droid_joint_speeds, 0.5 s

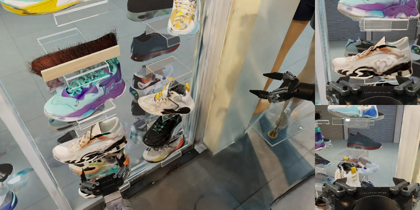R joints -95 63 71 135 39 -35 -25, 419 -323 761, 92 27 -27, 29 -96 1, 103. L joints 70 -55 -12 -110 -32 7 -18, 546 207 593, 97 -15 -21, -15 -99 0, 103. Camera 71 306 1294, 59 -40 -70, -56 -83 0

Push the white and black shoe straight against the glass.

[0.00, 0.00, 0.00, 0.00, 0.00, 0.00, 0.00, 0.00, 0.01, -0.03, -0.02, 0.01, 0.03, 0.01, 0.02, 0.00]
